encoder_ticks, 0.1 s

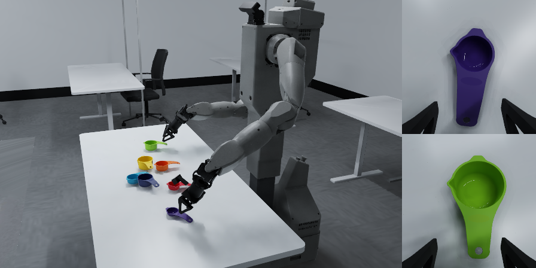R joints 3 -7 11 100 -40 -47 -45, 571 -206 79, 61 -18 -77, -29 -96 0, 65. L joints 36 49 -40 -42 12 11 57, 660 567 58, 35 -34 -87, -71 -71 -1, 65. Torso joints -231. Base. Camera 1014 1865 873, -29 -89 -34, -95 31 0
2078,1964,2179,3184,1597,1514,1535,65,2456,2604,1595,1572,2186,2176,2697,65,-231,0,0,2048

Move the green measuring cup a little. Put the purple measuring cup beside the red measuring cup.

2079,1962,2170,3184,1595,1514,1536,66,2470,2597,1588,1597,2177,2157,2709,66,-231,0,0,2048
